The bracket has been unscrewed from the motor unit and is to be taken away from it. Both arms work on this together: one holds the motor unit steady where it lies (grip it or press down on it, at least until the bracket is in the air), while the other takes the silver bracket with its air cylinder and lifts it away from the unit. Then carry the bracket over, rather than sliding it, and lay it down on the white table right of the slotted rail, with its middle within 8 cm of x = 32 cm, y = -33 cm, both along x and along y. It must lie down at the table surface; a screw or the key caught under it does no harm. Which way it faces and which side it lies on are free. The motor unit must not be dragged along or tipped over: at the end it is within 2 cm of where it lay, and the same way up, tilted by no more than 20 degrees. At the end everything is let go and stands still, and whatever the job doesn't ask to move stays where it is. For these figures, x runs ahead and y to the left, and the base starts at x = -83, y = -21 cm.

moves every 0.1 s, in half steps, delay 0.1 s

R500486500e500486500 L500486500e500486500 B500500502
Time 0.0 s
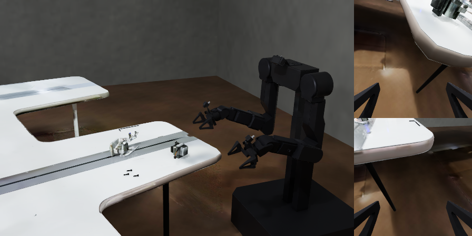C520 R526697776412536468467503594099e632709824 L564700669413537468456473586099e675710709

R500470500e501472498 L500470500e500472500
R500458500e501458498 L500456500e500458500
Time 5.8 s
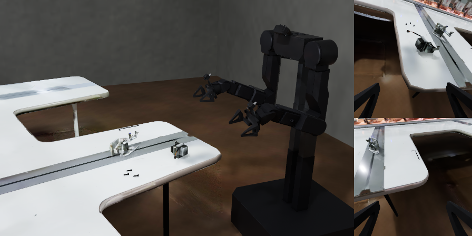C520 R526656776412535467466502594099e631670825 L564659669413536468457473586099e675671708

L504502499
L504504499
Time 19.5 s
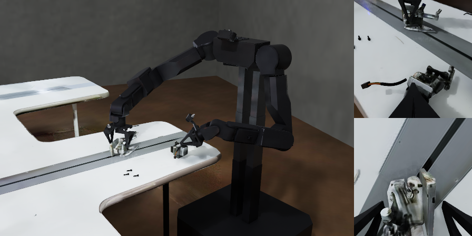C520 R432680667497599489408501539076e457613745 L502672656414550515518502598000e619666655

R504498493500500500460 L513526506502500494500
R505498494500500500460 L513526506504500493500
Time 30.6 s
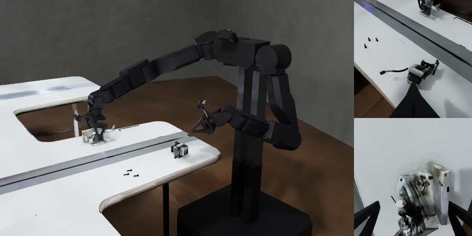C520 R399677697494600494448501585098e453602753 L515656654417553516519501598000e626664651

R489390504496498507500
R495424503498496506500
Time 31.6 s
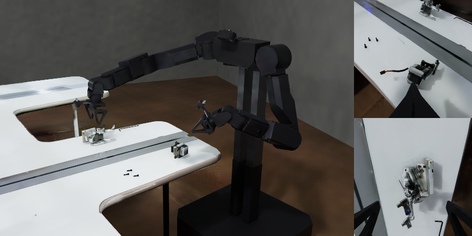C520 R399661697492599493446502584098e452595759 L515656654417553516519501598000e626664651

R491482508
R493484505
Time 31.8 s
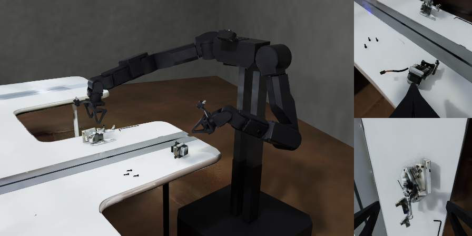C520 R398660698492599493447502584098e452595760 L515656654417553516519501598000e626664651

R493486505
R493488505
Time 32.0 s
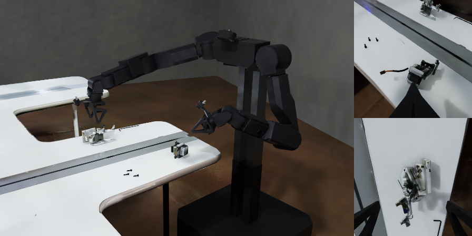C520 R398660698492599492446502584098e451595760 L515656654417553516519501598000e626664651

R496494505
R497494503
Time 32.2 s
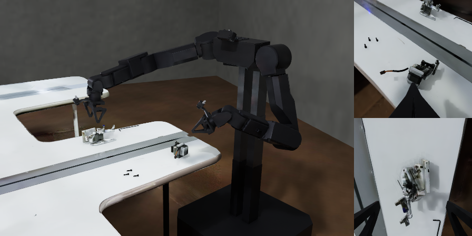C520 R398659698491599492447502584099e451595760 L515656654417553516519501598000e626664651

R497494503
R499496502
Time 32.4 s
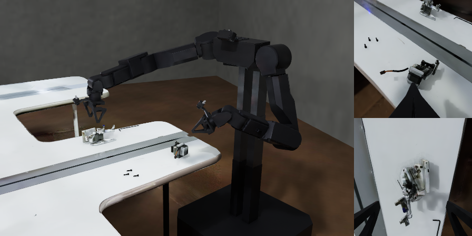C520 R398659698491599492446502584099e451595760 L515656654417553516519501598000e626664651

R497496500
R497496500
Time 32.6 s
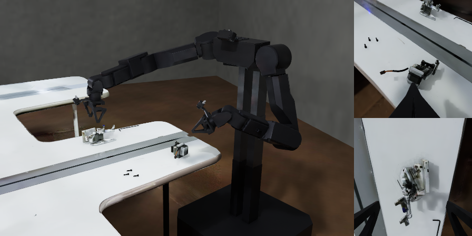C520 R398659698491599492447502585099e451595760 L515656654417553516519501598000e626664651

R497496500
R497496500
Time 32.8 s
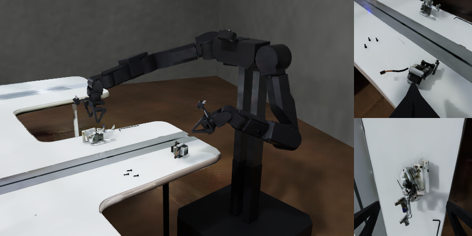C520 R398659698491599492447502585099e451595760 L515656654417553516519501598000e626664651

R497496500
R499496502
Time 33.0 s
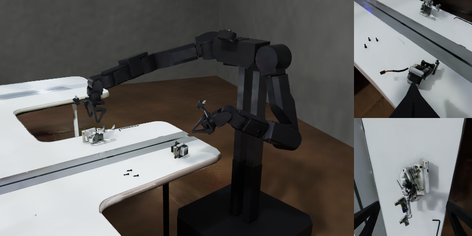C520 R398659698491599492447502584099e451594760 L515656654417553516519501598000e626664651

R499496502
hold
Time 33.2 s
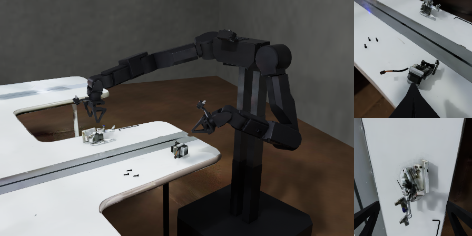C520 R398659698491599492447502584099e451594760 L515656654417553516519501598000e626664651

hold
hold
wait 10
done
